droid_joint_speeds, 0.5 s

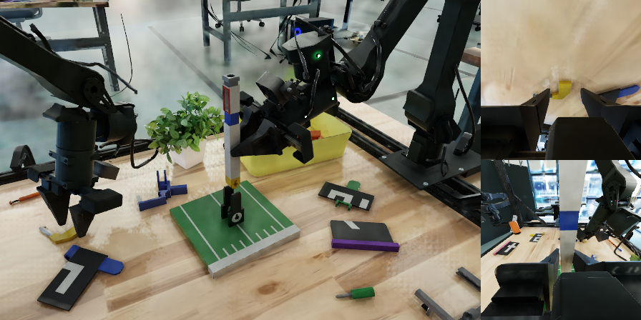R joints -11 90 32 43 -15 -4, 35 -32 164, -9 96 -27, 100 9 0, 18. L joints 32 116 70 -64 -1 1, 140 229 21, -17 28 -94, -86 -51 1, 47. Camera -391 168 452, 75 -37 -55, -45 -89 0

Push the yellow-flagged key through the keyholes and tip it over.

[0.00, 0.00, 0.00, 0.00, 0.00, 0.00, 1.00, -0.01, 0.01, -0.05, 0.07, -0.01, -0.01, 0.39]
